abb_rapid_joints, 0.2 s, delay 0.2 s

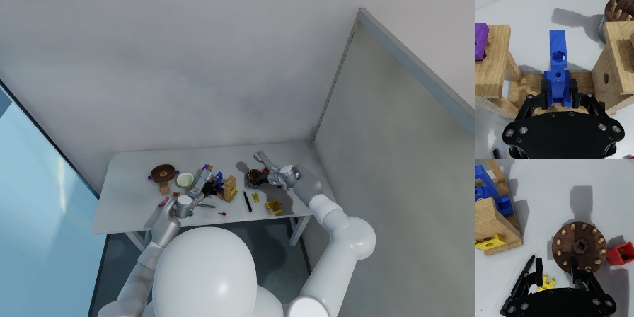R joints 92 39 -110 -63 84 28 23, 639 -173 113, 48 48 -73, 69 -73 -3, 35. L joints -33 14 32 -80 -24 40 -6, 627 33 87, 75 -47 -47, -53 -85 0, 25. Camera -57 -51 1142, 63 -3 -78, -3 -100 1
T_ROB_R: MoveAbsJ [91.9,38.5,-110.3,-63.0,84.1,28.1,22.9], vmax, fine, tool0;
T_ROB_R: g_MoveTo 34.8;
T_ROB_L: MoveAbsJ [-33.1,13.7,32.3,-80.3,-23.9,40.3,-6.5], vmax, fine, tool0;
T_ROB_L: g_MoveTo 24.6;

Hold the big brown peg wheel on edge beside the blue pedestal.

T_ROB_R: MoveAbsJ [88.7,38.1,-110.1,-57.9,83.3,21.5,25.1], vmax, fine, tool0;
T_ROB_R: g_MoveTo 36.1;
T_ROB_L: MoveAbsJ [-32.2,14.3,31.9,-82.1,-24.1,41.1,-6.2], vmax, fine, tool0;
T_ROB_L: g_MoveTo 23.4;
